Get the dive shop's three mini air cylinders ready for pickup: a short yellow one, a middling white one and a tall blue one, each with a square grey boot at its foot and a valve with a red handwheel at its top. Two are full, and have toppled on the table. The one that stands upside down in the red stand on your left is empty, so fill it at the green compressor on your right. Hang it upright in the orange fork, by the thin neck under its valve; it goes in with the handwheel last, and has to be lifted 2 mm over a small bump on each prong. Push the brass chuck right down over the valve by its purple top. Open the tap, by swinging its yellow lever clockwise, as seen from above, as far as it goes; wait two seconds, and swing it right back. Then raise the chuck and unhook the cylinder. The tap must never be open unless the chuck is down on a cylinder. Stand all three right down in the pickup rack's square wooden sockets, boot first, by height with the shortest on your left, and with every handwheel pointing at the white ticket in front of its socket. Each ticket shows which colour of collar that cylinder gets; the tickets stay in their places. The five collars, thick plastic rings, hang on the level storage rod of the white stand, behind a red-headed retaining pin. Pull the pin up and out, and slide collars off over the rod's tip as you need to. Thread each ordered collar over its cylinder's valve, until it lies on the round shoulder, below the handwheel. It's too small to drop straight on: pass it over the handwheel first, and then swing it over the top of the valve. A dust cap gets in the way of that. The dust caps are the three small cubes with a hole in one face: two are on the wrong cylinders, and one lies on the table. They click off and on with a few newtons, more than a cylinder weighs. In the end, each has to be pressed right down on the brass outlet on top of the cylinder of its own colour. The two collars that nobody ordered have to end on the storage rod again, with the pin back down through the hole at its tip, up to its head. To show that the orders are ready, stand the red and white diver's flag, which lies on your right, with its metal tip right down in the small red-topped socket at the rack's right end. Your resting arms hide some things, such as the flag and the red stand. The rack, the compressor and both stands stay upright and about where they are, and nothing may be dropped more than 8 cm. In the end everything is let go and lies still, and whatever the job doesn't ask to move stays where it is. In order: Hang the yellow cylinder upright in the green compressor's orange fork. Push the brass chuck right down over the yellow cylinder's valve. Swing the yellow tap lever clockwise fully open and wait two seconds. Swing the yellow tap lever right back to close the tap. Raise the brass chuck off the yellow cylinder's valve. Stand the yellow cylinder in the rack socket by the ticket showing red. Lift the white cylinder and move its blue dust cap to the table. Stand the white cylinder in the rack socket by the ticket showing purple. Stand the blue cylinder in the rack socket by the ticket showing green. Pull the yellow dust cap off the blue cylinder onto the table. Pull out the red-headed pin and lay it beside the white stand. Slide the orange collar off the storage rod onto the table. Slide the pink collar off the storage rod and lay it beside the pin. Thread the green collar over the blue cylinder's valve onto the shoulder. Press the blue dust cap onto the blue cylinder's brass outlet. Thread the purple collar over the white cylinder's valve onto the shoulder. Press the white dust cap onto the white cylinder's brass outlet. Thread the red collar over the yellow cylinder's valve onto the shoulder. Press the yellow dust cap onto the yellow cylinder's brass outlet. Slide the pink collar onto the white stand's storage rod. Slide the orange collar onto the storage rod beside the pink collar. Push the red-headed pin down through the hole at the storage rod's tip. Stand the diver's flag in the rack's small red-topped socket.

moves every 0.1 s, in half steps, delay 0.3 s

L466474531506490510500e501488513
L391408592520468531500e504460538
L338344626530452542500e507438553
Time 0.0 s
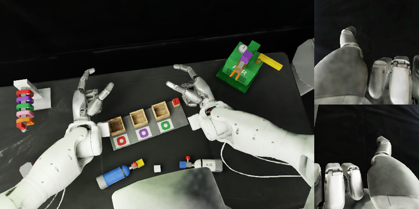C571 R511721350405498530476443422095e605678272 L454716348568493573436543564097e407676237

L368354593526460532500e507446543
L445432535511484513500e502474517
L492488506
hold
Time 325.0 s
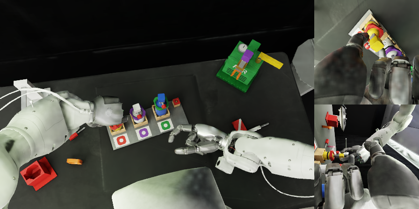C571 R513715292409499459534442426038e623661262 L462725318494596526594497533039e423620255

L503478497498496498500
L505478503499488494506
L506480510498482489506e497490493
L508482512499478485509e495494493
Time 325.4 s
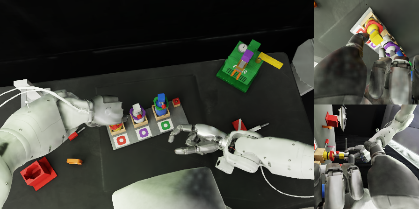C571 R513715292409499459534442426038e623661262 L462721317495596526594496535039e422618253

L508482512499478485506
L508482512499476485508
L508482512500476484506
L508482512500478484509
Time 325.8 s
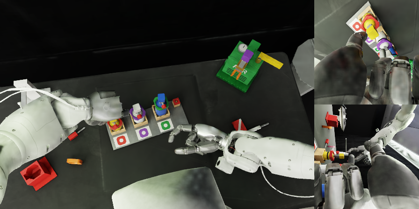C571 R513715292409499459534442426038e623661262 L464717319500597524586488549049e420616251

L508482512499476485506
L505490507500486492500
L502496502
hold
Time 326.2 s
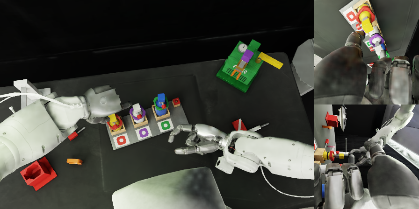C571 R513715292409499459534442426038e623661262 L466714322507597525574478564059e418617249

hold
L500500502498498500500e500500500
L501500504499492496500e502502502
L502502509498486491500e502502502
L498504516497478487500e503506505
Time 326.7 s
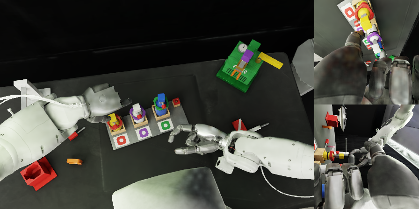C571 R513715292409499459534442426038e623661262 L466713322507597524573478565059e417617249

L495506521496470483500e505506507
L490508524494462480500e505506507
L484510527493456478500e504508509
L475514529493450478500e504510509
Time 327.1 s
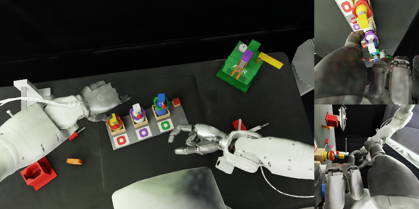C571 R513715292409499459534442426038e623661262 L465714325513596524559473576059e417618249

L464518531492446480500e506510510
L455524529490442479500e506512512
L443530524490438481500e506512512
L432536518489436483500e506512512
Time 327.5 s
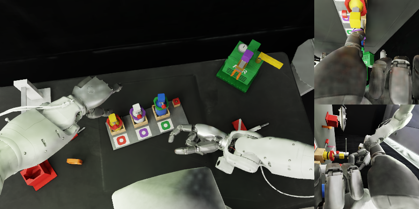C571 R513715292409499459534442426038e623661262 L460717331520595525522471593059e418620251

L426540510489434485500e506512512
L420542498486434489500e506512510
L419544488486436491500e506512510
L418546480488438491500e506512510
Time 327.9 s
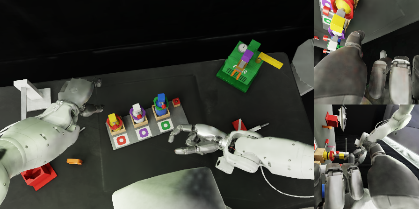C571 R513715292409499459534442426038e623661262 L446724335519594527471479593059e420622253

L421546470487440493500e506512510
L426542463485442495500e506510508
L435538459486448497500e506510508
L446534457488454497500e505510507
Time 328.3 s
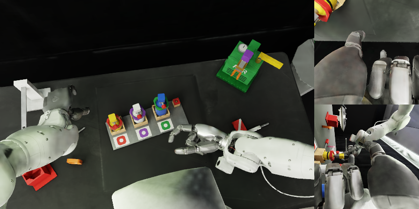C571 R513715292409499459534442426038e623661262 L426735330512596525426492567059e421625256

L456530459488460497500e503508505
L465524465490468498500e503506505
L475516474494478501500e503504503
L487508485498488502500e502502502
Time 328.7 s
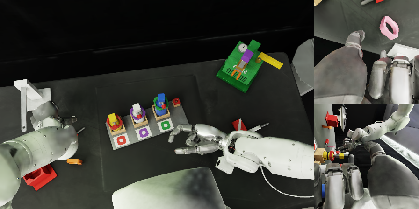C571 R513715292409499459534442426038e623661262 L416741322507598519409498542059e422627257

L497504495e502500500
L500500498
L500500500
hold
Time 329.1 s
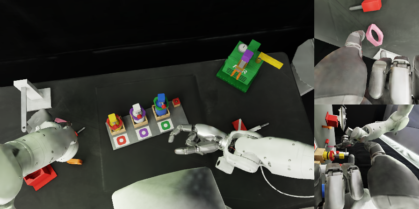C571 R513715292409499459534442426038e623661262 L412743318505598517405499533059e422628257

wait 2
L502510502
L502520502
L502524502
L501522504e525514518
L503522505e528512521
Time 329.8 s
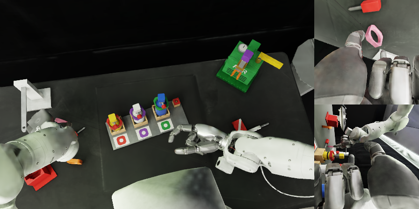C571 R513715292409499459534442426038e623661262 L412745318505598517405499532059e423629258

L503522505
L500514500
L502508502
L501510504
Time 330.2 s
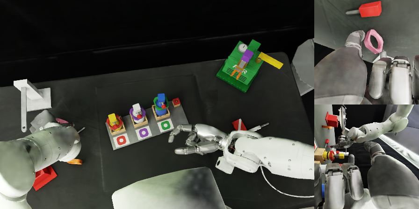C571 R513715292409499459534442426038e623661262 L412750319505598517405499532059e426632261

L502508500500498500460e515504507
L502502500500498500460e515498507
L502498502500502500460
L500498500500500500460
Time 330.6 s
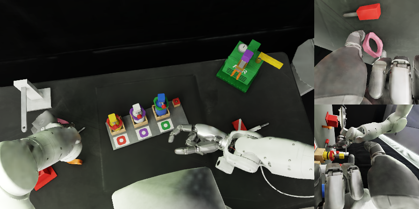C571 R513715292409499459534442426038e623661262 L413752319505598517405499531043e427634262

L500500500500500500460
L500492500
L500482500
L500478502
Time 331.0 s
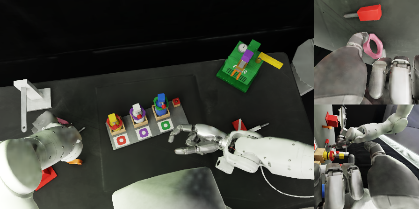C571 R513715292409499459534442426038e623661262 L413752319505598517405499532043e428633262

L500480502
L500480500
L498478500e516478502
L498478500e518476502
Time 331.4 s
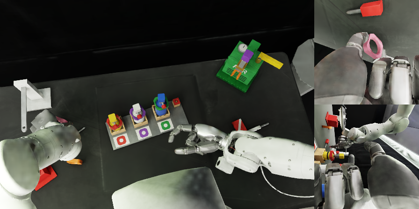C571 R513715292409499459534442426038e623661262 L413748320505598518405499532043e428630262

L502478502
L502488500
hold
hold
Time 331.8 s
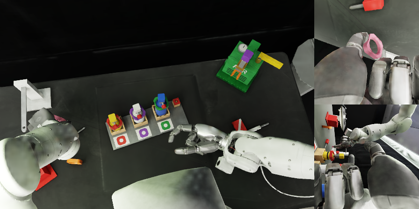C571 R513715292409499459534442426038e623661262 L413743320505598518405499532043e430627262

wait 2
L501492488497496497490e505486497
L502468455491486496490e519454490
L500442420486474497490e535420479
L493428396486464499490e544408469
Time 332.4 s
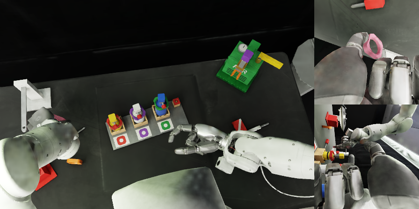C571 R513715292409499459534442426038e623661262 L413742318505599516405500530043e432622260

L486432396488464499490e543416465
L490452428492476500490e528446474
L496480472498492502490e513478489
L499496496
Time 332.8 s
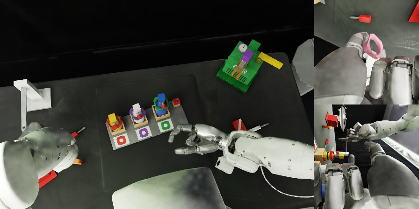C571 R513715292409499459534442426038e623661262 L412729298505600507400504506043e438610256

hold
hold
hold
L466502513508486502490e488512506
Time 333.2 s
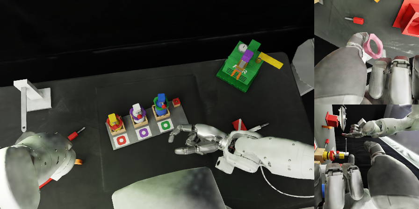C571 R513715292409499459534442426038e623661262 L411727294504600506400504503043e439606254

L400502533519462508490e470534514
L385504529520458513490e466538513
L442504510509480506490e482520506
L490502500
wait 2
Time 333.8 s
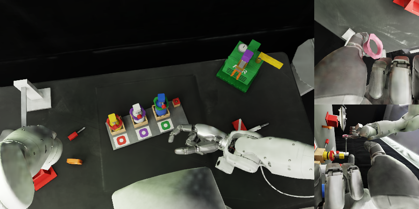C571 R513715292409499459534442426038e623661262 L394727299495598517402499481043e436610256

hold
L498500510
L497500522
L497500524
L497500524
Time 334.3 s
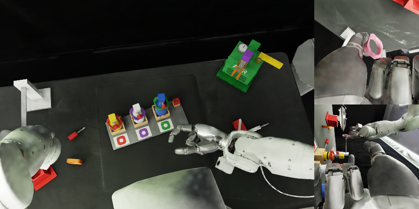C571 R513715292409499459534442426038e623661262 L394727301496598517402499481043e436611256

L496500526e517512514
L496502526e519512515
L497502524
L497500522
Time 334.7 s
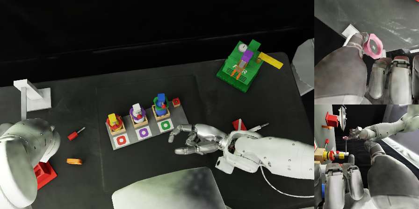C571 R513715292409499459534442426038e623661262 L393727306496598517402499480043e437612258

L499500514
L497502512
L496502516
L498500516
